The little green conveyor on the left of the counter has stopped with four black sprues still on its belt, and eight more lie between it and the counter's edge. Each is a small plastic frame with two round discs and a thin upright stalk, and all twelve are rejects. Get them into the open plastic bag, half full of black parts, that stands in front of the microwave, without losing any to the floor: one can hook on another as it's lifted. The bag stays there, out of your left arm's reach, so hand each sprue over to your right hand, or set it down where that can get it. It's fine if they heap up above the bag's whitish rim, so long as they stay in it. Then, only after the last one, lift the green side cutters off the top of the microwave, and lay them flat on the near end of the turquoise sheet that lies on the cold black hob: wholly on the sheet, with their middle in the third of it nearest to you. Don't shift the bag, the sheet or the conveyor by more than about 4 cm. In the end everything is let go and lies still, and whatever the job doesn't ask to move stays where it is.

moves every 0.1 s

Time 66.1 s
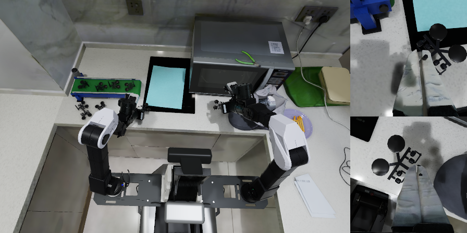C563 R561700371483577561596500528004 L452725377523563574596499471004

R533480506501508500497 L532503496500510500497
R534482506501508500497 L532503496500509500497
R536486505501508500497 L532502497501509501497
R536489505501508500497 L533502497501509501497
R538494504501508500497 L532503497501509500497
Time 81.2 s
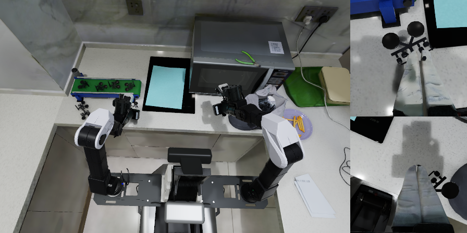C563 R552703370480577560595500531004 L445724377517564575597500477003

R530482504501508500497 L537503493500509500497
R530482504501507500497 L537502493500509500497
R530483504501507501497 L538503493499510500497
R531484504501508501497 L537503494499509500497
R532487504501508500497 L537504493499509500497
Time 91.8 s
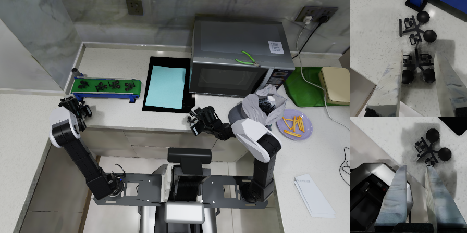C563 R522727356460576551579501561023 L371728376466564569589499545032

R494517507 L495517511500501501495
R496513505 L496511508
R497511503 L497508507
R497510503 L497506507
R496509504 L497507507
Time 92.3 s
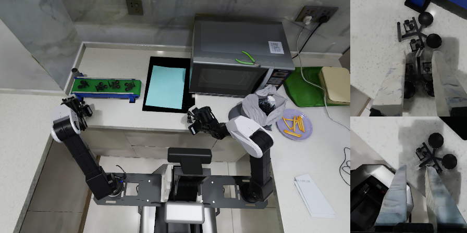C563 R520732359460576551579501561023 L369734380466564569590500544027

R497508503 L498508505
R498505502 L499504504
R498505502 L498503504
R498505503 L498503505
R498506503 L498505505
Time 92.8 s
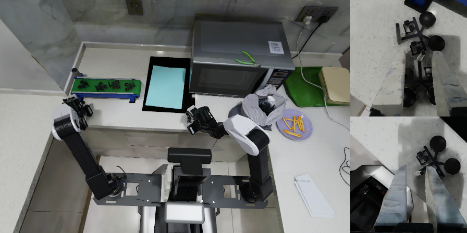C563 R519734360460577550579501561023 L368737382466564569590500544027

R499506502 L499504504
R499504501 L499502503
L500499503
L500498502
L500498501
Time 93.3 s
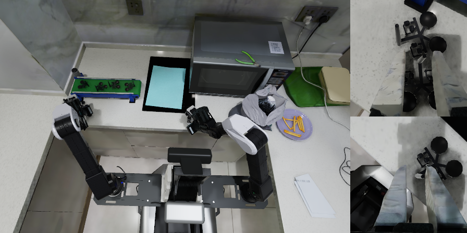C563 R518736360460577550579501561023 L367738382466564569590500544027

hold
hold
R501500500500499500477 L500499501500500500473
R501500500500499500477 L500500501500500500473
R501500500500500500490 L500499501500500500487
hold
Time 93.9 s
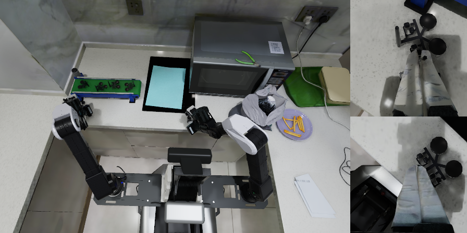C563 R518736361460577550579501561004 L367738383466564569590500544003

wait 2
R500493500 L500491500
R500486500 L500482500
R500480500 L500469501
R499473502 L499463502
R498473502 L499465501
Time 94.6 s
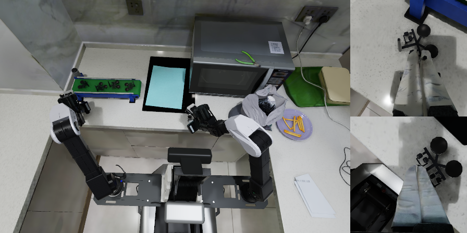C563 R519731360461578549579501561004 L368729382466565568590500544003

R499476501 L499470501
R499485501 L500484500
R500492501 L499493500
R500497500
hold
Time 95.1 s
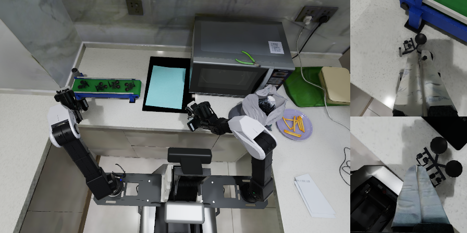C563 R518725360460577550579501561004 L367721383466564569590500544003

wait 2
R506496501501502500497 L510501500500503500497
R512492503501503500497 L520501500500505500497
R519487505500505500497 L531502499500507500497
R523485506500506500497 L538502499500509500497
R523483506501507501497 L540502499500510500497
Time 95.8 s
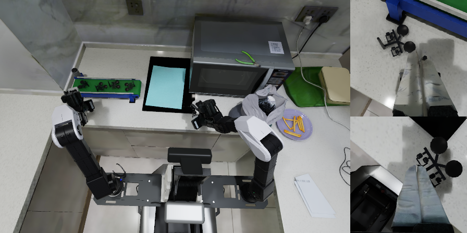C563 R525721362463577553582500557004 L378722382472564572593501536003

R523482506501507501497 L540502499500510500497
R524483505501507501497 L540502498500510500497
R524483506501507501497 L540502498500510500497
R524483506501507501497 L540502498500510500497
R524484506500507501497 L540502498500509500497
